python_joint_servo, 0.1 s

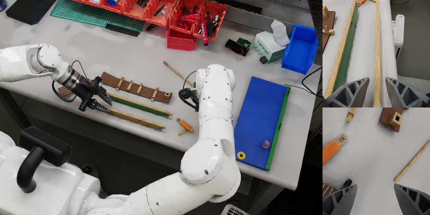R joints 44 -53 -56 -83 36 -11 51, 553 -197 101, 28 24 -93, 79 50 37, 46. L joints -21 -19 33 -110 -60 16 -45, 390 103 48, 11 -70 -70, -99 -15 -1, 20. Camera -101 -397 1181, 45 24 -86, 48 -88 0
right.servo_j([0.766, -0.920, -0.980, -1.444, 0.634, -0.187, 0.887])
right.gripper.move(0.046)
left.servo_j([-0.366, -0.323, 0.581, -1.919, -1.039, 0.281, -0.786])
left.gripper.move(0.020)

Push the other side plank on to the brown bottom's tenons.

left.servo_j([-0.347, -0.345, 0.583, -1.919, -1.048, 0.275, -0.755])
left.gripper.move(0.021)
